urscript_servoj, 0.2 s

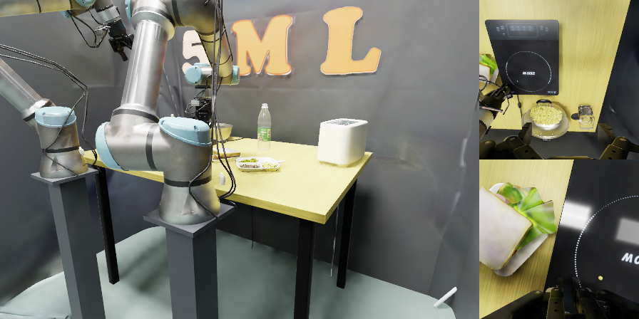R joints 115 -59 87 -118 -90 11, 545 95 86, 0 0 -100, -24 97 0, 15. L joints 73 -126 111 -104 -83 -16, 381 361 424, 49 -2 -87, -1 100 -3, 88. Camera -479 -763 311, 81 52 -25, 54 -84 0
servoj([2.0021, -1.0362, 1.5202, -2.0548, -1.5715, 0.1939]) # right
rq_move(212) # right
servoj([1.2688, -2.1916, 1.9400, -1.8155, -1.4450, -0.2834]) # left
rq_move(0) # left

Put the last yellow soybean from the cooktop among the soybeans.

servoj([2.0811, -0.9673, 1.4147, -2.0167, -1.5706, 0.2729]) # right
rq_move(213) # right
